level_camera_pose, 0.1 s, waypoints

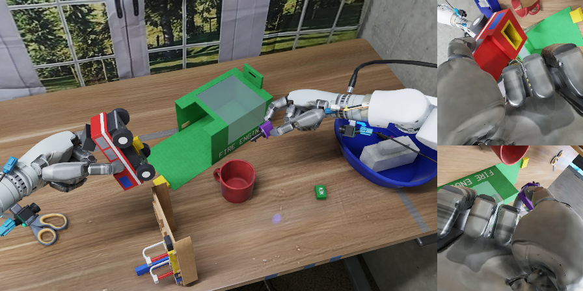R 115 658 552, -69 62 -38, 26 -28 -92, 5, tips -50 -154 229, -49 -168 230, -23 -143 136, -2 -144 133, 17 -151 126. L -174 545 387, 91 42 -2, -19 44 88, 46, tips -80 138 220, -88 205 222, -45 148 126, -24 150 123, -4 157 116. Camera 852, 0 79 61, 100 0 0
R529664388431562462526472408005t500500500i500500500m500500500r500500500l500500500 L456636347591542498481544588046t500500500i500500500m500500500r500500500l500500500

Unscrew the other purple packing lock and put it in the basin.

R532664390431561462527473408000t499501501 L456636347590543499481544588005t500499500i501499500
